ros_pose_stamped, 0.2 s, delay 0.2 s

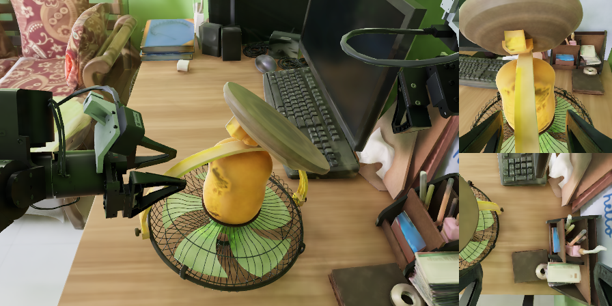R 277 -271 305, 45 2 -89, 1 -100 -2, 98. L 285 66 231, 31 -91 -26, -95 -30 -9, 56. Camera -53 -11 560, 74 -1 -67, -2 -100 -1
right_pose: {position: {x: 0.2770, y: -0.2711, z: 0.3053}, orientation: {x: -0.972, y: -0.001, z: -0.233, w: 0.010}}
right_gripper: {position: 0.0982}
left_pose: {position: {x: 0.2849, y: 0.0658, z: 0.2312}, orientation: {x: 0.625, y: -0.490, z: 0.511, w: 0.330}}
left_gripper: {position: 0.0561}

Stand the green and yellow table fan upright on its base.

left_pose: {position: {x: 0.3076, y: 0.0340, z: 0.2144}, orientation: {x: 0.643, y: -0.477, z: 0.508, w: 0.319}}
left_gripper: {position: 0.0556}
